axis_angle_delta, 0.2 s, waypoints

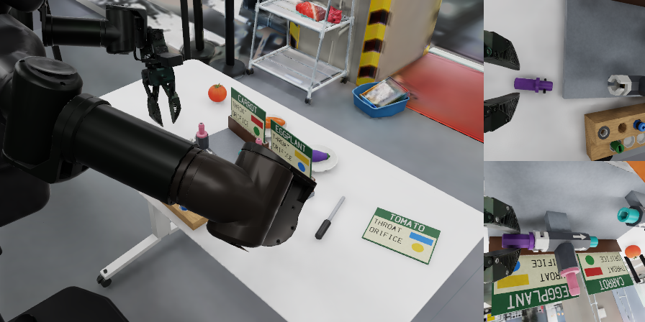R 501 -216 75, 78 46 -42, 50 -6 86, 21. L 477 212 52, -13 -35 -93, -99 12 10, 35. Camera -183 -805 890, 53 56 -64, 73 -69 1

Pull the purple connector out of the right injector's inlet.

right position: 0.0 -1.2 0.0; rotation: -0.68 -0.05 -0.73 0.6; gripper: 0.0
left position: 0.0 0.0 0.0; gripper: 3.7
